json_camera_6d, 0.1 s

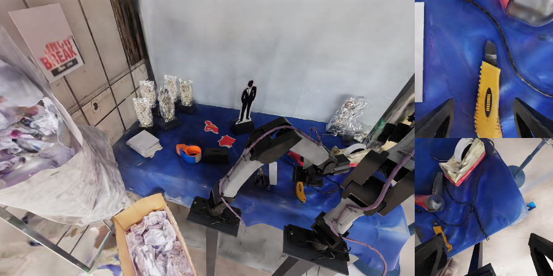R 619 37 603, 34 42 84, 73 44 -52, 90. L 425 190 847, 9 41 91, 97 17 -17, 60. Camera 765, 0 -75 -66
{"right": {"position": [0.619, 0.037, 0.603], "rotation": [0.591, -0.791, 0.161, 0.732, 0.442, -0.518], "gripper": 0.090}, "left": {"position": [0.425, 0.190, 0.847], "rotation": [0.223, -0.895, 0.386, 0.970, 0.166, -0.175], "gripper": 0.060}}

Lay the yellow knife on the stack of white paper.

{"right": {"position": [0.619, 0.037, 0.603], "rotation": [0.589, -0.792, 0.160, 0.733, 0.442, -0.517], "gripper": 0.090}, "left": {"position": [0.426, 0.195, 0.851], "rotation": [0.241, -0.896, 0.372, 0.966, 0.184, -0.184], "gripper": 0.060}}
